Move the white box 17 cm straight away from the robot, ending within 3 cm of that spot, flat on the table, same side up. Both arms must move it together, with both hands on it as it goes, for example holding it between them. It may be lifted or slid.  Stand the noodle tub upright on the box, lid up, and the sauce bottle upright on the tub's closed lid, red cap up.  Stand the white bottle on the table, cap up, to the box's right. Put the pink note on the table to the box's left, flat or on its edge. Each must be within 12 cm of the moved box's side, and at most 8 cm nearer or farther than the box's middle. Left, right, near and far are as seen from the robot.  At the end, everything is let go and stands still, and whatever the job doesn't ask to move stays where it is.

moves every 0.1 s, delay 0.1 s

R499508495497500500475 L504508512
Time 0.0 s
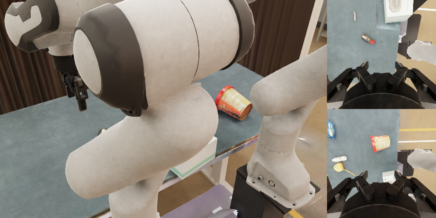C535 R543618500501600498549498413085e603534399 L434620431502600496555496416085e497533335

R498516489494499500475 L509516524
R498524484491499500478 L513525534
R497522485491499500493 L514525529
R497525484490498500500 L515529532
R496527483488498501500 L516531535499499497500
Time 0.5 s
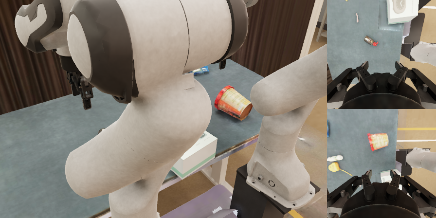C535 R543622497501600494549494413060e603533400 L436624438500600497554498416085e494531339

R495530481487498501500 L517532540
R497524486489498501500 L514525532
R497525486489498501500 L514525533499498497500
R496526485488498501500 L514525537500498498500
R495528483487498501500 L515526540
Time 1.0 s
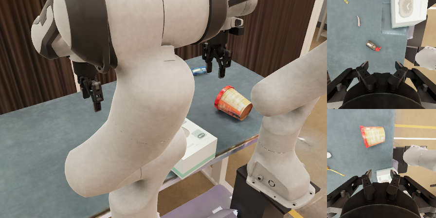C535 R543629492501599485550486415060e602532404 L440632449499600498554499416085e489528349

R495530481487497501500 L518529543
R495532481486497501500 L519532544499499497500
R496530482487498501500 L517531542499499497500
R496531483487498501500 L517532543499498496500
R495531483487498501500 L517532544499498497500
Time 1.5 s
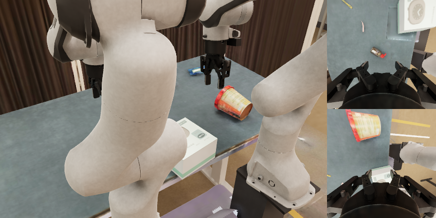C535 R542638485502596472552475418060e599529410 L445641462498600499554500416085e483526362

R495530484488498501500 L516530542499498497500
R495531484488498501500 L517531543499499497500
R495532483488498501500 L516532543
R495529485489498502500 L514530538
R495530485489498502500 L513531539
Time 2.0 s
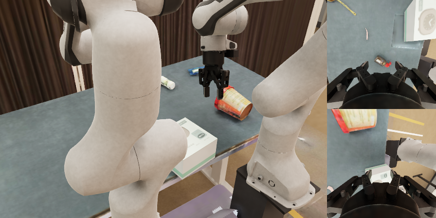C535 R541647479502592460554465423060e595527417 L451650475501600500554500416085e477526377

R495531484489499501500 L512532540499499500500
R496527487490499501500 L509527534
R496528486490499501500 L510529536
R496529485489499501500 L511530537
R497524488491499501500 L508525531
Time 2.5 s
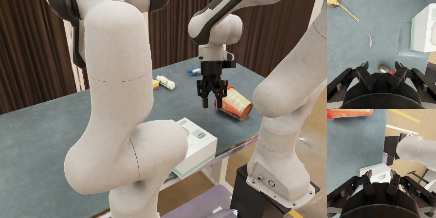C535 R540654474503587451555458428060e590525425 L456658487502600500555499417085e472529390

R498520491493499501500 L508525531
R498516494495499501500 L507524528
R497512496496500502500 L506523527
R497509497496500502500 L505519521
R497508498497500502500 L504518519
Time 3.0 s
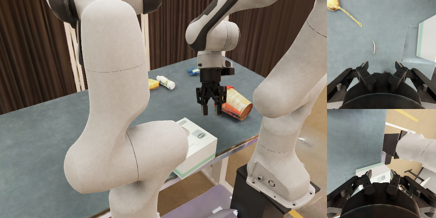C535 R539659471503584446555454431060e586525431 L460664496502600500555499417085e469534400

R498507499497500501500 L503516517500500502500
R498507499 L502515516
R498507499 L502514514
R498507499 L502514513
R498506499 L501513513
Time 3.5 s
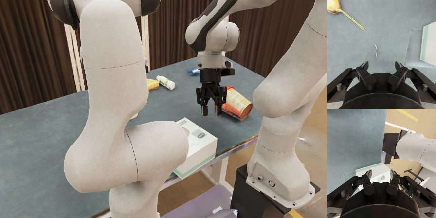C535 R539659471503584446555453431060e586525431 L461667500502600500555499417085e468536405

R498506500 L501513513
R498504501 L500513512
R497502501 L499512509
R497501502 L498511507
R497501502 L498509505
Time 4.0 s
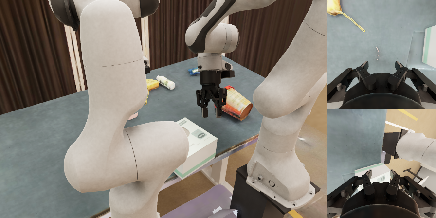C535 R539661471503583444555452432060e585525433 L462669503502600500555499417085e467538407

R498501502 L497508504
R498501501 L497508504
R498501501 L497508504
R498501501 L497508504
R498501501 L497508504
R498501501 L497508504
R498501501 L498507504
R499501501 L499505503
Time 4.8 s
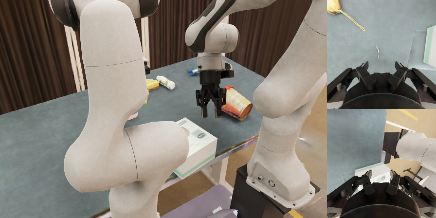C535 R539661471502583444556452432060e585525433 L462670503501600500555500417085e467538408

R499500501 L500503502
hold
hold
hold
hold
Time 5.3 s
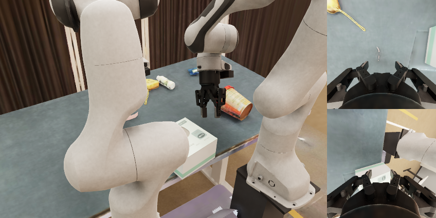C535 R539661471502583444556452432060e584525434 L462671504501600500555499417085e467539410

hold
L502512506500498500460
L503522512500496500460
L505529516500495500460
L504525514500496500475
L503524511499497500490
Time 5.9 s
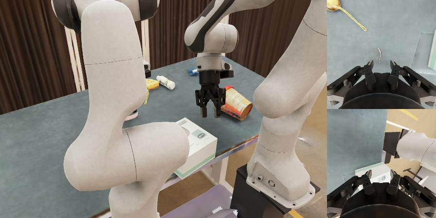C535 R539661471502583444556452432060e584525434 L463676506500600500558500419050e466542413

L501520508
L500517507
L499514506
L500512504
L500510503
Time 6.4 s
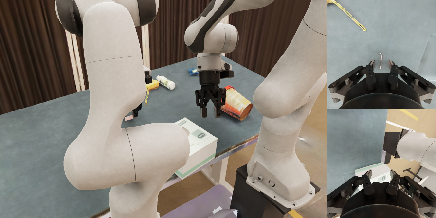C535 R539661471502583444556452432060e584525434 L463683509500600499560499420045e466547419

L500510502
L500509502
L499509502
L499507502
L499504502
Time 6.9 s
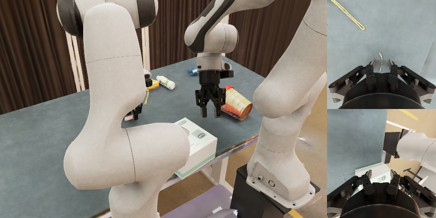C535 R539661471502583444556452432060e584525434 L463687509500600499560499420045e465548421

L500501502
hold
hold
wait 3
L500500500501499500460
L500500500500499500460
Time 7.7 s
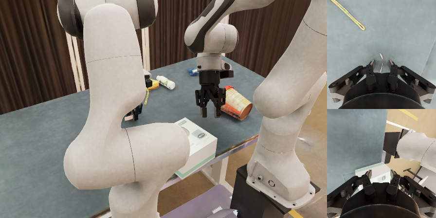C535 R539661471502583444556452432060e584525434 L463688509500600499560500420044e465549421

L500500500500500500460
L500501499500500500470
L500501499500500500486
hold
hold
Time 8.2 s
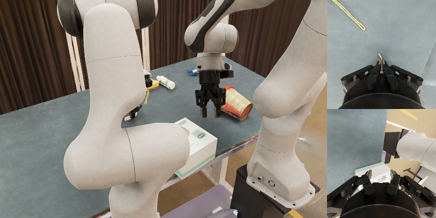C535 R539661471502583444556452432060e584525434 L463688510500600500560500420003e465549421

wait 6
L500481492500498500497
L500461484500496500497
L500461469500492500497
L501465453500488499497
L502474439499486499497
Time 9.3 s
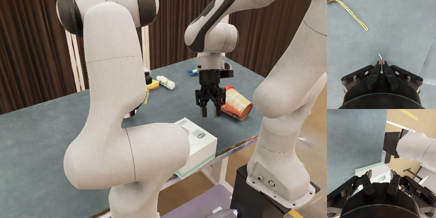C535 R539661471502583444556452432060e585525434 L463683509499600501564501423003e466546419

L502482447499489498497
L502487446500488497497
L503488447500486497497
L502489443500485497497
L502488453500488498497
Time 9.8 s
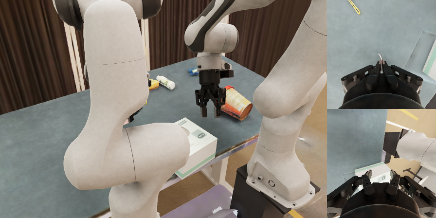C535 R539661471502583444556452432060e585525434 L463681493498600499574501433003e468539409

L502488452501488498497
L502487450501486498497
L502488447501485498497
L501488454501488498497
L501495460501490499497
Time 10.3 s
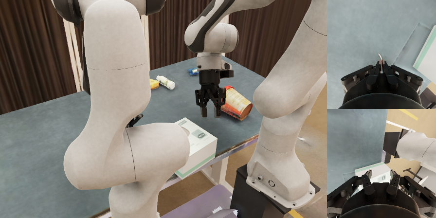C535 R539661471502583444556452432060e585525434 L464681478499600499583500444003e470534401

L501500467501491499497
L501505472501492499497
L500505476501494499497
L499505482501496499497
L499505488
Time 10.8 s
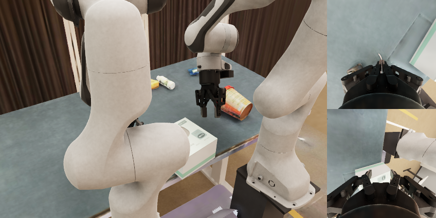C535 R539661471502583444556452432060e585525434 L464683469499600500587500452003e471532398

L499506492
L500507494
L500510494
L500512495
L500511495
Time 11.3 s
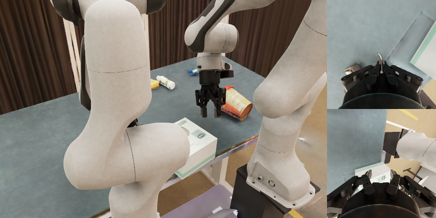C535 R539661471502583444556452432060e585525434 L464685468500600501588501453003e471533399

L500508495
L500505496
L500502497
L500501497
L500501497
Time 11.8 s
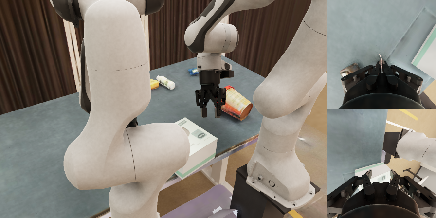C535 R539661471502583444556452432060e585525434 L464687467500600501588500453003e470534401

L499501497
L499501497
L499501497
L499501497
L500501497
L500501497
L500501497
L500501497
L500501497499500500540
L500501497499500500540
L501501498499500500540
L501500498500500500540
L501500498500500500533
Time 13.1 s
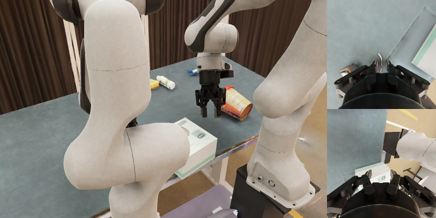C535 R539661471502583444556452432060e585525434 L463688467500600500588500453033e470534401

L500500499500500500521
L500500499500500500509
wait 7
L500477500
L500454500500501499500
L502433497498503494500
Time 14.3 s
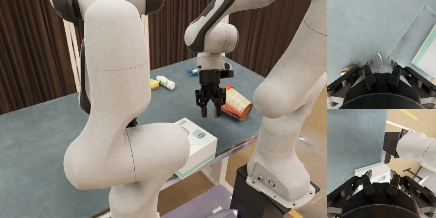C535 R539661471502583444556452432060e585525434 L463687467500600500588500453060e471533399

L505417495498506489500
L513425483498509485500
L521442472499510483500
L526462467499510484500
L531478461498509484500
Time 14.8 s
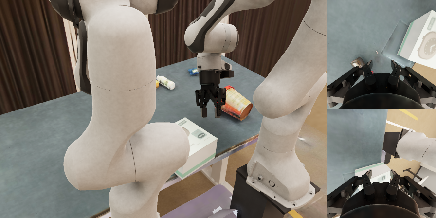C535 R539661471502583444556452432060e585525434 L466666464512599495584487447060e476527381

L533487458498509484500
L536489457498509483500
L538489457499509483500
L540488457500509483500
L539487459501509483500
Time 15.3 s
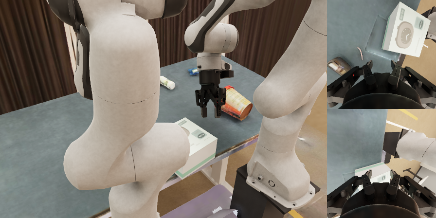C535 R539661471502583444556452432060e585525434 L475664449528595487574470440060e479525372

L531487469502507486500
L528487474502506487500
L525487479502505488500
L525487481502504489500
L524488484503503490500
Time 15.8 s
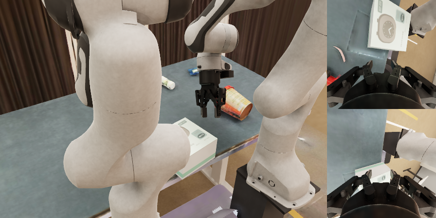C535 R539661471502583444556452432060e585525434 L483664438538591481565460435060e480525365

L522488486503503490500
L520488488504503491500
L518488490504502491500
L518488491504502492500
L518488491503502492500
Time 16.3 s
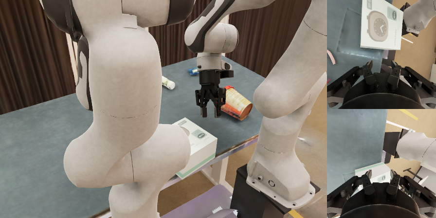C535 R539661471502583444556452432060e585525434 L487664433542588479560456434060e480525363

L518488492503502492500
L517488494504501492500
L515489497504501493500
L513489498504500494500
L512488499504500494500
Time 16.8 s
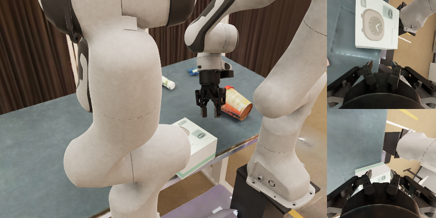C535 R539661471502583444556452432060e585525434 L488664431543587477558454433060e480525362

L512488500504500494500
L512488500504500494500
L512488500504500494500
L512488500504500494500
L512488500504500494500
L510490500504500496500
L506493500503500498500
L503496499
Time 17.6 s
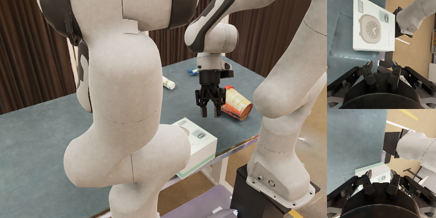C535 R539661471502583444556452432060e585525434 L491661431547586479556453432060e481525360

L502499499
L502500500
L502501500
L502501501
L502501501
L502501501
L502501501
L502501501
hold
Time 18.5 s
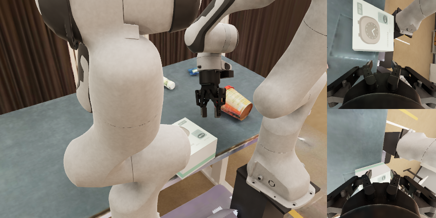C535 R539661471502583444556452432060e585525434 L491660431547586480556453431060e481526357

hold
hold
hold
R498515498 L503516502
R495529495 L505530504
R495529494 L505532504
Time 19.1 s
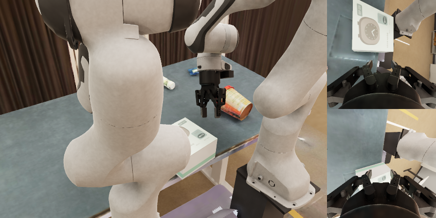C535 R539662471502583445555453431060e584525434 L492661431548586481556454431060e481526358

R493535492 L504539504
R491537492498498500500 L504540506
R490537494498497500500 L503539508
R492532494497497500500 L503532508
R490523492497496500500 L506523512
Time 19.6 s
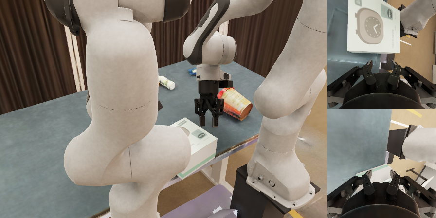C535 R537671469501584446554454429060e580526439 L494671431548586482556454431060e479525369

R488515492497497500500 L508514516
R485509492498497501500 L509509518
R486506494498497501500 L507507516
R487506495498497501500 L506507515
R487506495498498501500 L506508514
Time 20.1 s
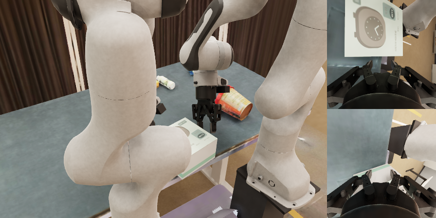C535 R535674466501584445554453430060e576526442 L496674433548586481555454431060e479526375

R487506494 L507508514
R486506493 L508508514
R487506494 L507508514
R489507495 L505508512
R492507497 L503509510
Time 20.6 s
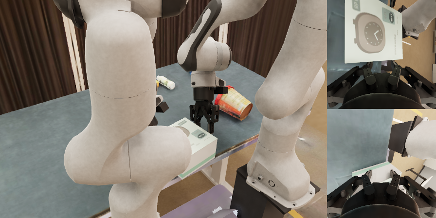C535 R533674465501584445555454430060e575526442 L499674435548586481555454430060e479526377

R492507498 L502508510
R493507498 L502508510
R493507498 L502508510
R493507498 L502508510
R493507498 L502508510
R493507498 L502507509
R493506498 L502506508
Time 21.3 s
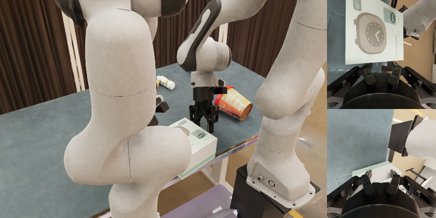C535 R533674465501584445555454430060e575526442 L499675435548586481555454431060e479526378

R493505498 L502504507
R494504498 L502502507
R494503498 L502500506
R494502498 L502500506
R494502498 L502500506
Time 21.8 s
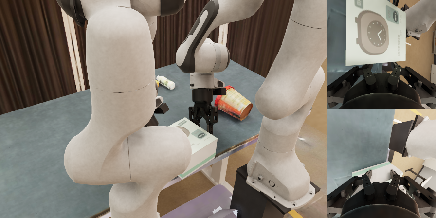C535 R532675465502583444555453431060e574527443 L499676436548586480556453432060e479527381

R494501498 L502499506
R494501498 L502499506
R494501498 L502499506
R494501498 L502499506
R494501498 L502499506
R494501498 L502499506
R495501498 L502499506
R495501498 L502499506
R494489498 L502487506
R494476498 L502475506
R489468507 L496466515
R484460515 L491458523
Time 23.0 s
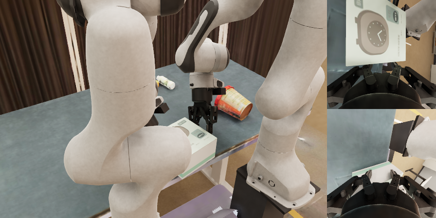C535 R532675465502583445556453431060e574527443 L498676436547586479556453432060e478527381

R478463525 L484460534
R475470532 L480465542
R478478527 L483473538
R478486528498500497500 L482480538
R477492529497500496500 L482487539
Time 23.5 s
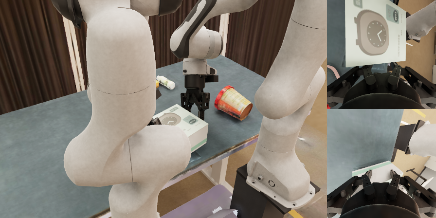C535 R524667476499585447558457431060e574527444 L491668447546587482557455431060e477527380

R480495525496500495500 L485491535498501498500
R477495529496500495500 L483492538497501498500
R476494531496501496500 L482493541498501498500
R478493527496501496500 L484492537498502498500
R477492529496501496500 L483492539498502498500
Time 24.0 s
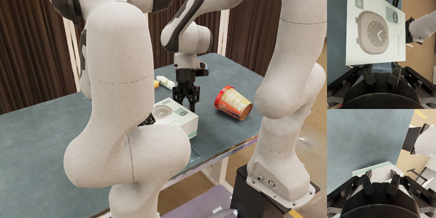C535 R517668488500585447558457431060e567530452 L483668459547586483558455432060e474529389

R477492529496501496500 L483492538498502499500
R479492525497500496500 L485492534
R483499518497500496500 L489500527
R488505511497501496500 L494505519
R492507505497501496500 L498508513
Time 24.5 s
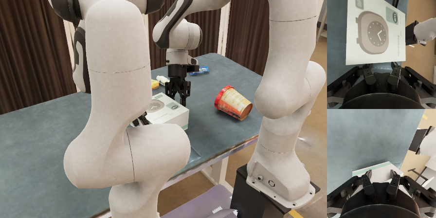C535 R510670500500584446558456431060e560535461 L476670471547586482557455432060e470533399

R494503501497501497500 L500505510
R495501499498501497500 L501503508
R495499499 L501501508
R495498498 L501499507
R495498498 L502499506
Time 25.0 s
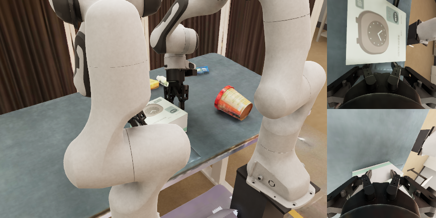C535 R509675501502583445557453432060e556539465 L476675472548585480557452433060e468536405

R495500498 L502500506
R495502498 L501501507
R495503498 L501502507
R495503498 L501502507
R495502498 L501502507
R495501498 L501501507
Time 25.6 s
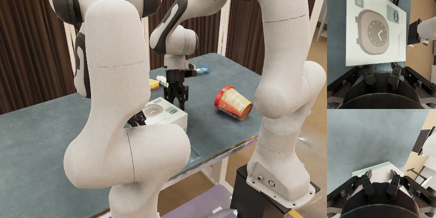C535 R509676501502583444557453432060e556539466 L476676472548585479557452433060e468537406

R495501498 L501501507
R495500498 L501501507
R495500498 L501501507
R495500498 L501501507
R495500498 L501501507
R495500498 L501501507
R495500498 L501501507
R495500498 L501501507
R495500498 L501501507
R495500498 L501501507
R506498506499501499515 L491499498502501500515
R516497515499501499515 L480498489502501499515
R517475516497504498513 L479475487500497497515
